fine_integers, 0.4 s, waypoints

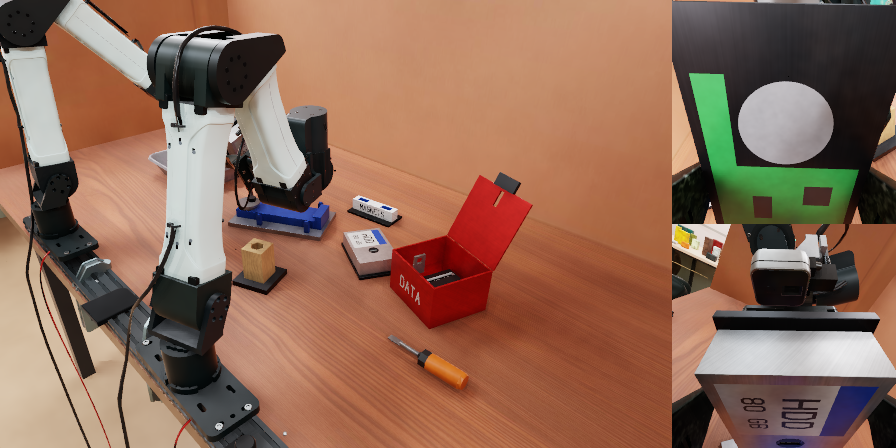R 296 25 203, 1 100 0, 91 -1 41, 91. L 308 57 181, 11 -96 -24, -91 0 -41, 78. Camera -183 -695 521, 60 62 -50, 72 -70 0
29552,2511,20292,-9796,-15122,-15220,9088,30800,5712,18081,12193,-17036,14270,7787

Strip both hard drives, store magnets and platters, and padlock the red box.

29594,2553,20383,-9823,-15015,-15294,5046,30732,5711,18033,12051,-17030,14228,3657
